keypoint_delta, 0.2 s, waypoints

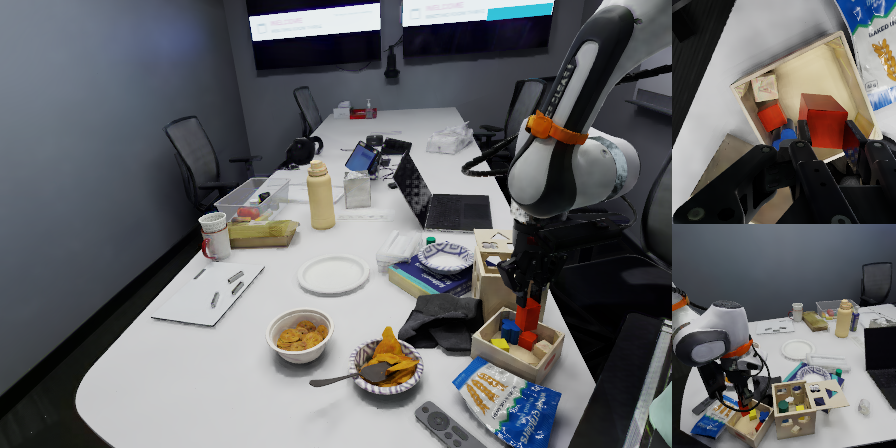R 331 468 603, 0 100 -8, -96 -2 -26, 29. Camera 626, -4 42 91, 100 8 0

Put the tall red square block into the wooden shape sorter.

R505479512471499486526500511
